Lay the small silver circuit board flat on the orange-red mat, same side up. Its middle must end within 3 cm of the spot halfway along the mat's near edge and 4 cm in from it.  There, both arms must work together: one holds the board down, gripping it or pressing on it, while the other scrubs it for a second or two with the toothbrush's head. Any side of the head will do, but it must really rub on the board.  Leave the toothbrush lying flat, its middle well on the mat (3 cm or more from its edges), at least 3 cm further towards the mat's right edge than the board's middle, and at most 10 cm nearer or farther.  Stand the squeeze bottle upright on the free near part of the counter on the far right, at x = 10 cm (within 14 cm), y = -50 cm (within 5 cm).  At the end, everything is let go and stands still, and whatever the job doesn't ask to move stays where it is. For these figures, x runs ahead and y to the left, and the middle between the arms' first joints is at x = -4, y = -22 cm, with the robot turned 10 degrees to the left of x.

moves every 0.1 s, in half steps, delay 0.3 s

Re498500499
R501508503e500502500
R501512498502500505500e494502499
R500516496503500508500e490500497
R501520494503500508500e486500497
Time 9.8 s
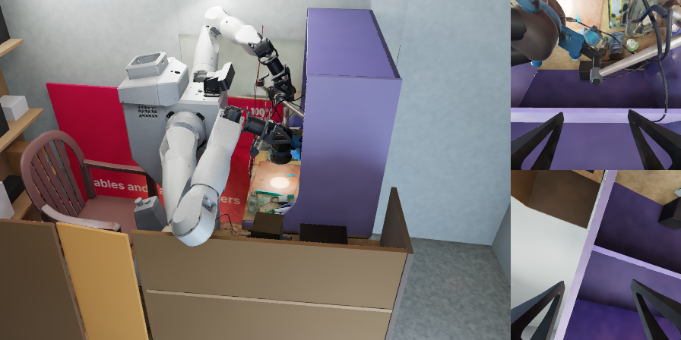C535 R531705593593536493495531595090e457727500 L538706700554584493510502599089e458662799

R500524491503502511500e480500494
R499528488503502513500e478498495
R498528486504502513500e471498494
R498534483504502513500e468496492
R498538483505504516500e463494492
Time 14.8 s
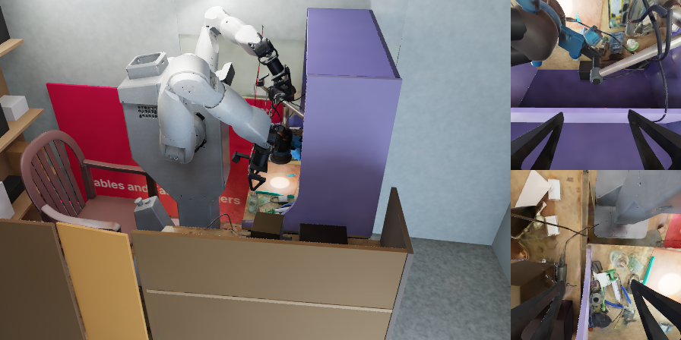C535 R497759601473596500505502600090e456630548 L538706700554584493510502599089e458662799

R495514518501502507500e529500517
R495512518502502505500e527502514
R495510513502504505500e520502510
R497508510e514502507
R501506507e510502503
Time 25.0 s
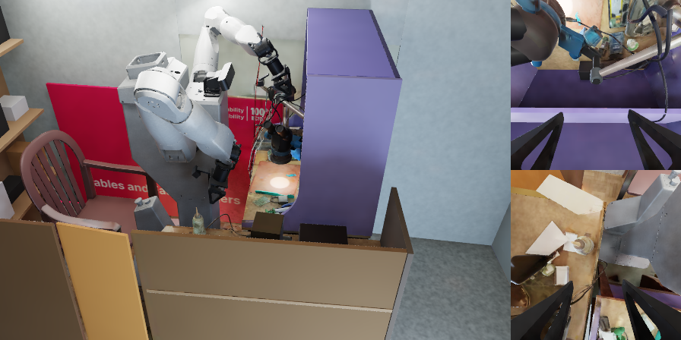C535 R461767591468595497491500600066e433636534 L538706700554584493510502599089e458662799

R561486538502486483500
R538494522503492490500e526500502
R538492522503492490496
R551488533503488486500
R559486538505486482500
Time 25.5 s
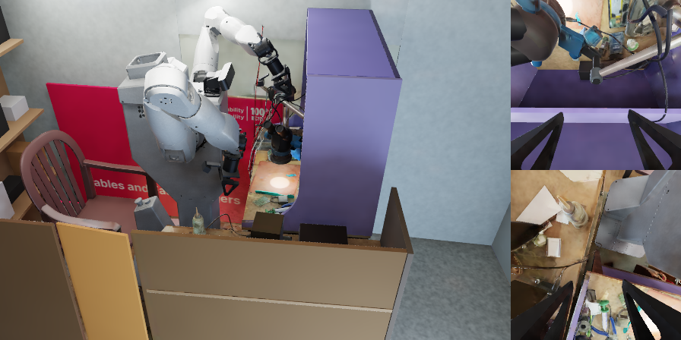C535 R473763598480598496481500598066e440634537 L538706700554584493510502599089e458662799

R543492522502492488500
R531494518502494492500
R531494518502492492500
R529494517502492492500
R527496514501496494500
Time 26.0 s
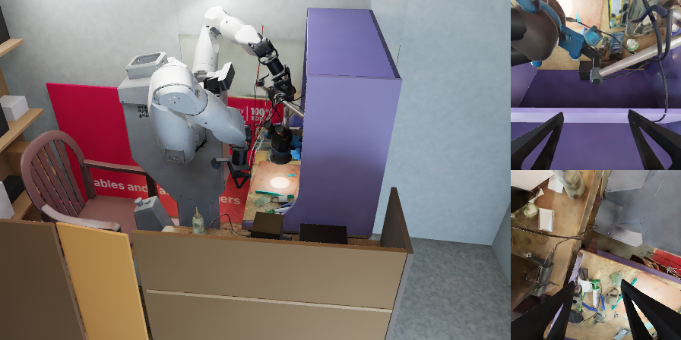C535 R484761605492600498473500596062e445634538 L538706700554584493510502599089e458662799

R520498513503496495500
R516498508502496496500
R514498507500496496500
R513498509
R513498509502498496500
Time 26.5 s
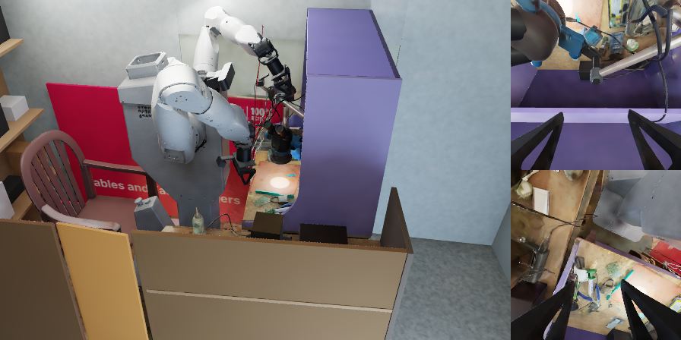C535 R489759608497600499469500595062e448634539 L538706700554584493510502599089e458662799

R514498507502498496500
R509498505
R504500502
hold
hold
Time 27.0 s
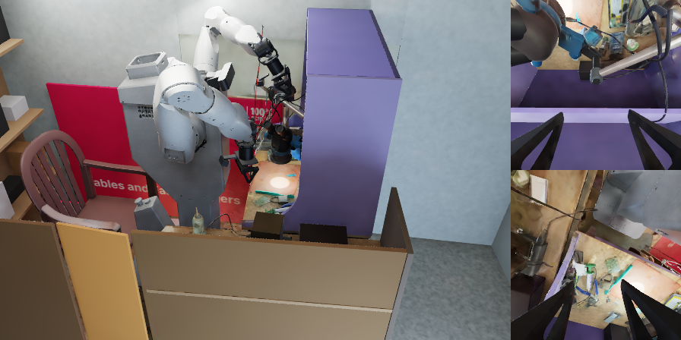C535 R492759610500600500467500594062e450634539 L538706700554584493510502599089e458662799

hold
R504502502e504500502
R514502503500498496500e509498505
R529504504501498494500e514494512
R543506504502498492500e519492519
R555508503501498489500e527488525
R566510503501496485500e534488531
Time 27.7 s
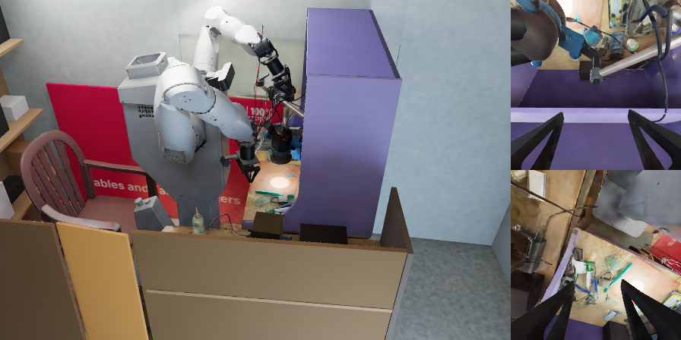C535 R496759611503600501466500594062e452634541 L538706700554584493510502599089e458662799

R576512506501494485500e539486538
R583514509502490483500e547486545
R590516513500486482500e553488550
R592518514500484482500e557490552
R595520520503480481500e561492556
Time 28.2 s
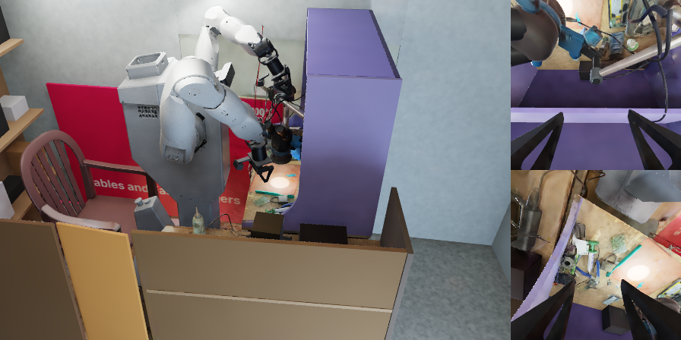C535 R514761614518598505459503591062e461631549 L538706700554584493510502599089e458662799

R594522524503476481500e561496561
R589526528501470485500e565500565
R584530534500466487500e569504567
R577534538500462487500e568508569
R566538543501458489500e567512571
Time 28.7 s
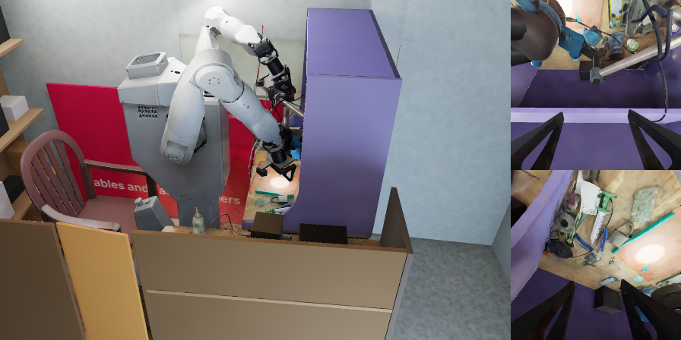C535 R538765621532594514441508580062e475630562 L538706700554584493510502599089e458662799

R553542545500456496500e567516571
R544544545499454497500e564520572
R533548544498452499500e562524571
R521552542495452502500e559528569
R510554541495452504500e555530567
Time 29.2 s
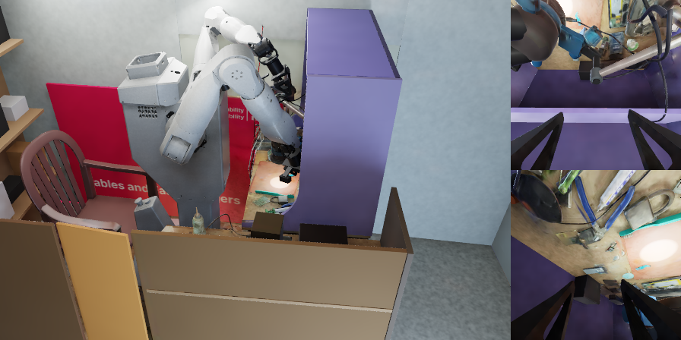C535 R552773631531591528417511555062e489633577 L538706700554584493510502599089e458662799

R501554537495452506500e550532564
R495554527494454508500e546532560
R490550524493458510500e541532555
R488546519493462510500e535530550
R488540514494466508500e529528544
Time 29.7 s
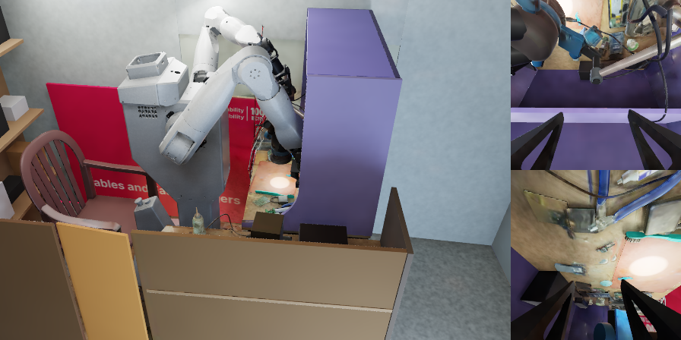C535 R554786642511593535401508511062e502640593 L538706700554584493510502599089e458662799

R489534508494470508500e523524539
R489528503494476508500e518520530
R492520503495484504500e513514523
R496514500496492503500e509508514
R498506499e503504506
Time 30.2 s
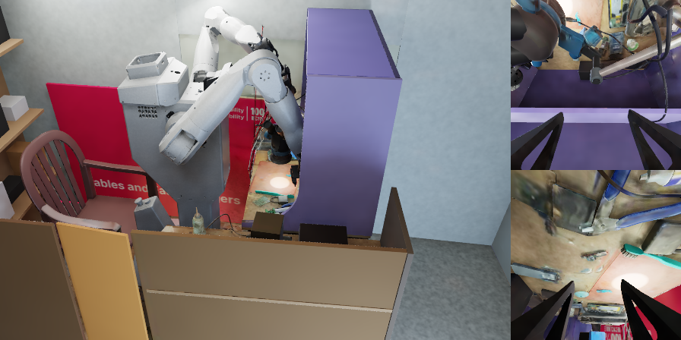C535 R551793645496595531401501485062e508645602 L538706700554584493510502599089e458662799

hold
hold
hold
hold
R504512497
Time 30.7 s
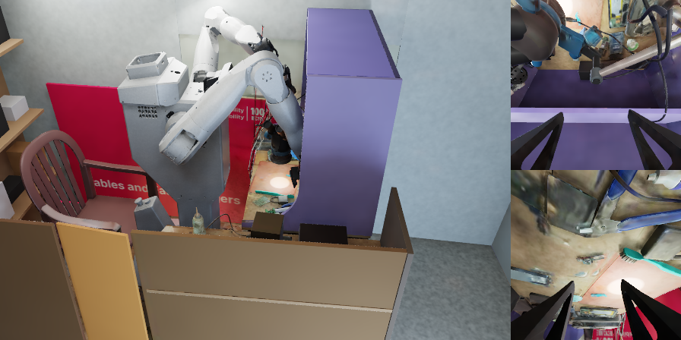C535 R551795645494595530402500481062e510648603 L538706700554584493510502599089e458662799

R508522497497498501500
R511532497495498502500e529534466
R509534500493500501500e529538457
R506528501
R508522493497502501500
R505518498
R504516502e513522475
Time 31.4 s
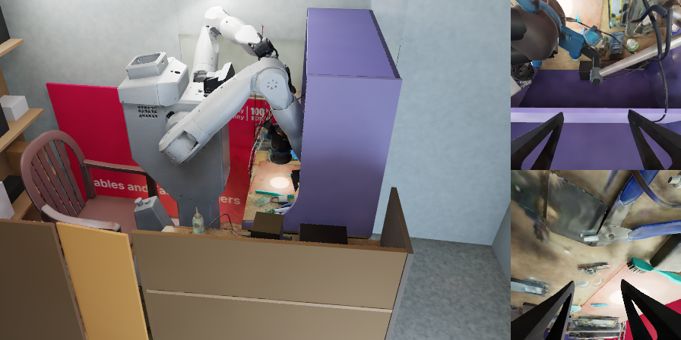C535 R552801645493596527402498480062e514653600 L538706700554584493510502599089e458662799

R500516500e515524467
R499510502
R501508494
R504508497
R503508499
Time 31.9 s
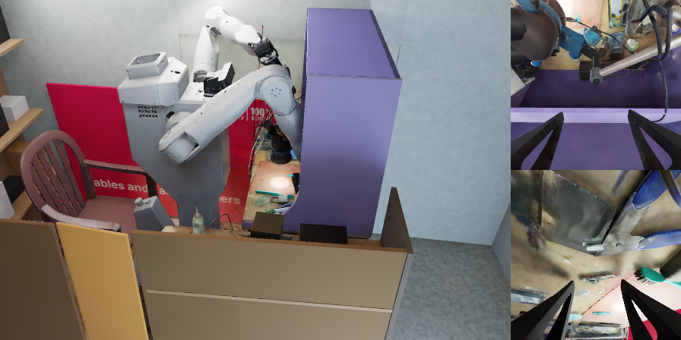C535 R553804645492596526402498480062e517657597 L538706700554584493510502599089e458662799

R502510501e507514486
R500506500499500502495e505510487
R500506500499502502495
R497506501500502500492
R497504501500500500492
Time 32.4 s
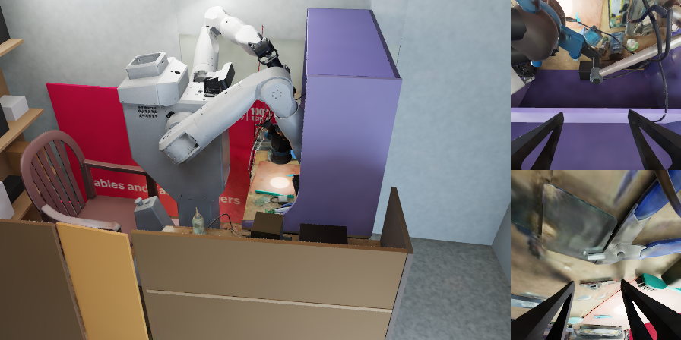C535 R554805645493597525402498480059e518658595 L538706700554584493510502599089e458662799

R498504499499500502492
R494502499499500502492
R494502499499500502492
R494502499499500502492
R494502499499500502495
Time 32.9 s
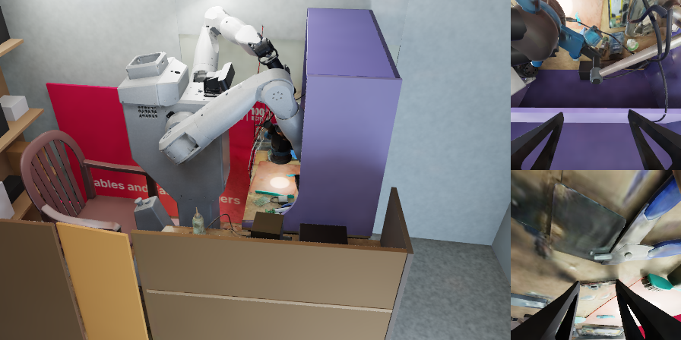C535 R555805645494596526402499480046e518659594 L538706700554584493510502599089e458662799

R494502499499500502495
R494502499499500502506
R494502499
R496502500
R496502500
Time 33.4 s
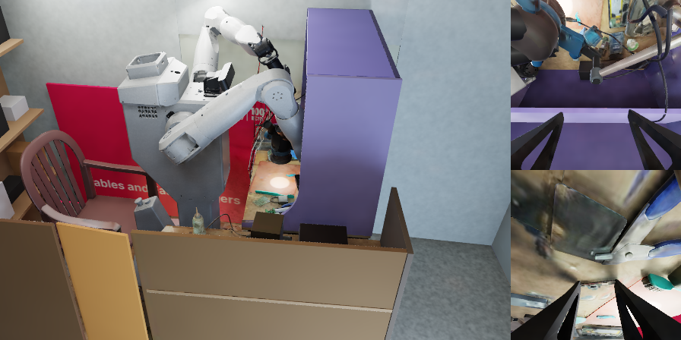C535 R555805645494597525402499480046e518659594 L538706700554584493510502599089e458662799

R496502500
R496502500
R496502498
R496502498
R496502500
R496502500
hold
R496502498
R496502500
R495490497500500500500
R494478495503500499500
R494464490506506497500
R504454488510514494500
R505454487513526493500
R503460486515534492500
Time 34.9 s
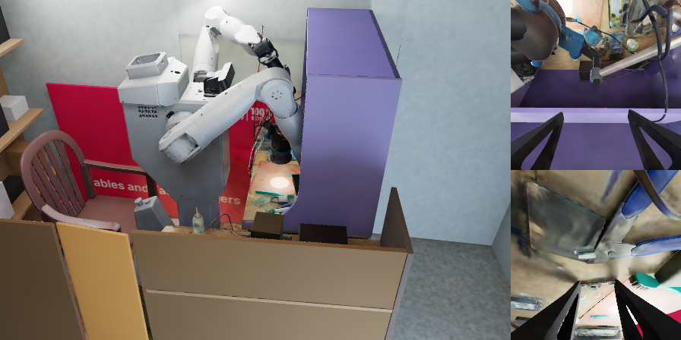C535 R549804644491596526402495481046e516656591 L538706700554584493510502599089e458662799

R491468486514538494500
R483472485513538496500e467474458
R471476496513538493500e471472474
R457480505509536491500
R469484513507520495500
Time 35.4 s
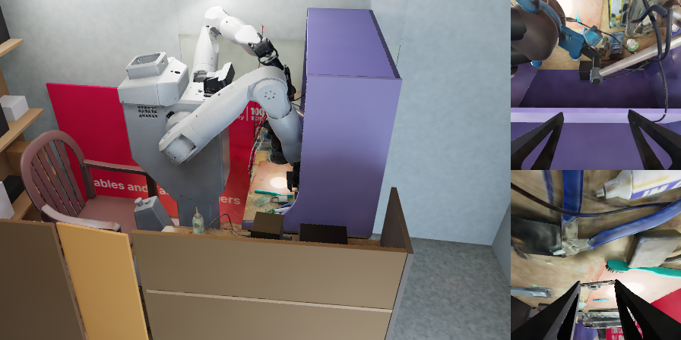C535 R544798641499593536400497507046e511652582 L538706700554584493510502599089e458662799

R468488515507514495500
R472490515505522491500
R448492518505524494500e491486513
R467494517505512496500e493486521
R476496519502514492500
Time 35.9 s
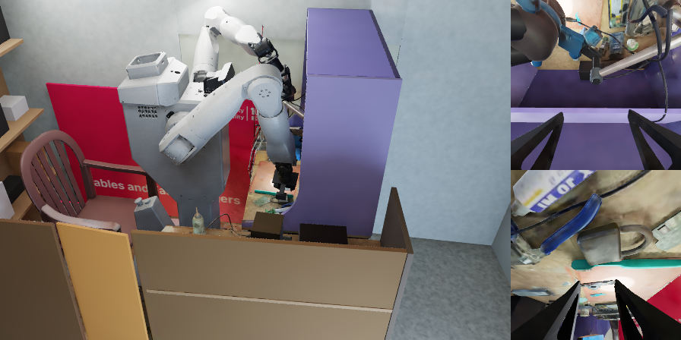C535 R532797641511592539404499529046e508649579 L538706700554584493510502599089e458662799

R475494527505522491500
R450496535507522495500
R454502541507522495500e517512536
R468504553508524493500e527518552
R473504560507520490500
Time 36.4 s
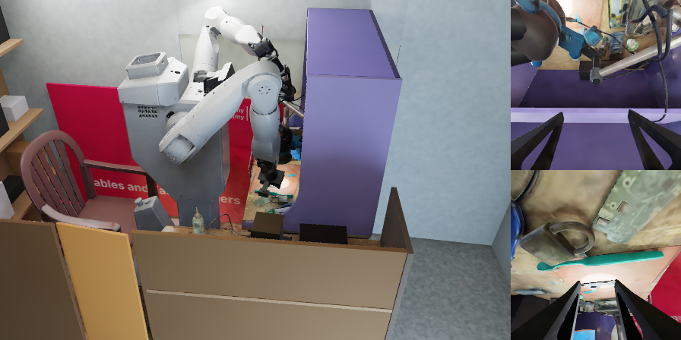C535 R517797648518590540409499542046e509649583 L538706700554584493510502599089e458662799

R480508564507518490500
R485512564508518493500
R493510562508516493500e529534565
R502506539505510494500e513514554
R511510531501506494500
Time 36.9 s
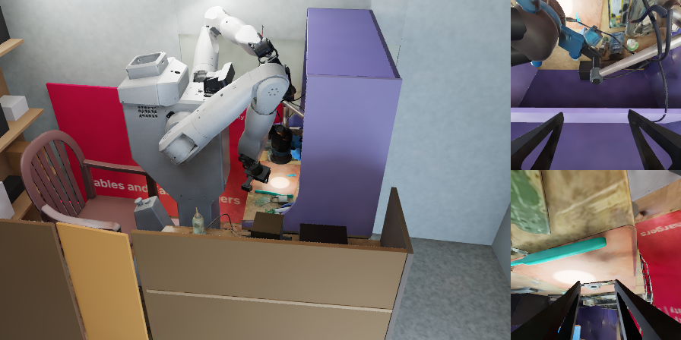C535 R507798662529586542418499557046e515655593 L538706700554584493510502599089e458662799

R521508533502506492500
R523508534504508493500
R515510528503506495500
R518506523501506494500e503508529
R518500514500504496500e498498521
